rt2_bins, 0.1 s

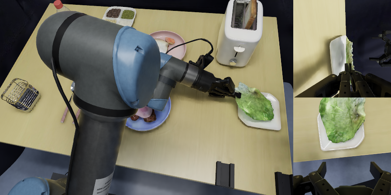R 441 -380 105, 2 20 -98, 99 -10 0, 87. L 456 -190 63, -9 -93 -35, -3 -35 94, 3. Camera 64 0 750, 43 17 -89, 19 -98 -9

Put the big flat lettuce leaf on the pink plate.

0 128 128 128 128 128 128 1 128 130 135 128 128 128 254
